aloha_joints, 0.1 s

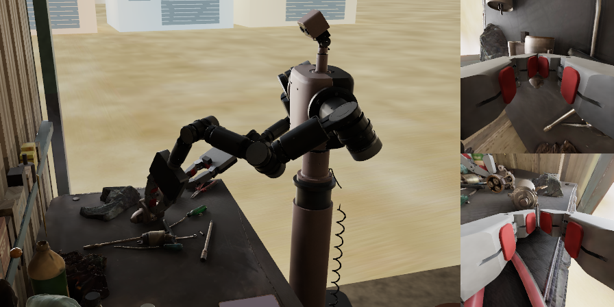R joints -117 66 -122 109 -27 -5 -150, 511 -220 21, 77 53 -34, 57 -82 0, 14. L joints -145 -99 141 -52 -41 63 96, 621 71 58, 35 -46 -82, -50 65 -57, 11. Torso joints 66. Base. Camera 472 1687 856, -8 -94 -34, -100 9 0
[-2.536, -1.731, 2.463, -0.916, -0.712, 1.092, 1.679, 0.10, -2.038, 1.159, -2.125, 1.907, -0.463, -0.093, -2.620, 0.13, 0.066, 0.000, 0.000, 0.000]

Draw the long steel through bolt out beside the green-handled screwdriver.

[-2.536, -1.731, 2.463, -0.916, -0.712, 1.092, 1.679, 0.10, -2.038, 1.159, -2.125, 1.907, -0.463, -0.093, -2.620, 0.13, 0.066, 0.000, 0.000, 0.001]
